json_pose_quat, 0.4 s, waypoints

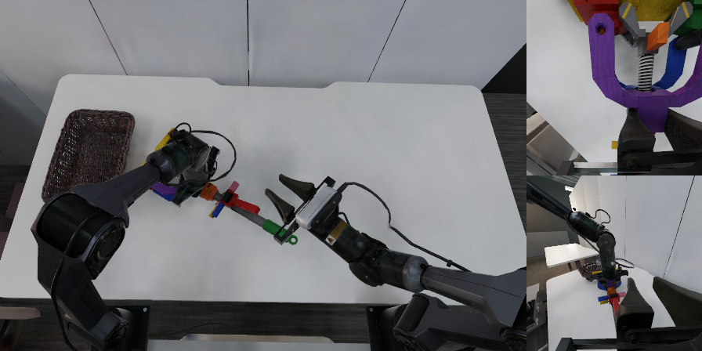R 248 -33 275, 67 74 -8, 74 -67 0, 35. L 325 154 102, 8 7 -99, 85 -52 3, 36. Camera -9 15 903, 41 -3 -91, -1 -100 3
{"right": {"position": [0.248, -0.033, 0.275], "rotation": [0.275, -0.671, -0.296, -0.622], "gripper": 0.035}, "left": {"position": [0.325, 0.154, 0.102], "rotation": [0.013, -0.871, -0.488, -0.051], "gripper": 0.036}}

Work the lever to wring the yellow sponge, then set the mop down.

{"right": {"position": [0.247, -0.033, 0.271], "rotation": [0.274, -0.675, -0.300, -0.615]}, "left": {"position": [0.322, 0.151, 0.075], "rotation": [0.021, -0.873, -0.485, -0.048], "gripper": 0.000}}
